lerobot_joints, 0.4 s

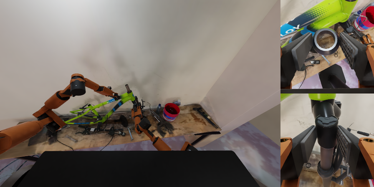R joints 124 -105 -135 -73 -34 57 35, 578 43 418, 93 11 -36, 21 -95 25, 32. L joints -137 -67 143 -123 -40 95 -56, 542 203 578, 44 -33 -83, -30 -93 20, 44. Torso joints 450. Base. Camera 53 0 1054, 75 -1 -66, 0 -100 1
{"right_j1.pos": 123.8, "right_j2.pos": -104.7, "right_j3.pos": -134.9, "right_j4.pos": -73.5, "right_j5.pos": -34.4, "right_j6.pos": 56.5, "right_j7.pos": 35.4, "right_grip.pos": 44, "left_j1.pos": -136.6, "left_j2.pos": -66.6, "left_j3.pos": 142.9, "left_j4.pos": -122.7, "left_j5.pos": -39.6, "left_j6.pos": 95.0, "left_j7.pos": -56.0, "left_grip.pos": 61, "t1.pos": 450.0, "forward.pos": 0.0, "left.pos": 0.0, "turn_left.pos": 0.0}

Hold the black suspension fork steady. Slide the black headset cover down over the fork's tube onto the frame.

{"right_j1.pos": 123.8, "right_j2.pos": -104.7, "right_j3.pos": -134.9, "right_j4.pos": -73.5, "right_j5.pos": -34.4, "right_j6.pos": 56.5, "right_j7.pos": 35.4, "right_grip.pos": 32, "left_j1.pos": -150.3, "left_j2.pos": -74.0, "left_j3.pos": 139.6, "left_j4.pos": -111.2, "left_j5.pos": -47.4, "left_j6.pos": 98.9, "left_j7.pos": -57.5, "left_grip.pos": 45, "t1.pos": 450.0, "forward.pos": 0.0, "left.pos": 0.1, "turn_left.pos": 0.0}
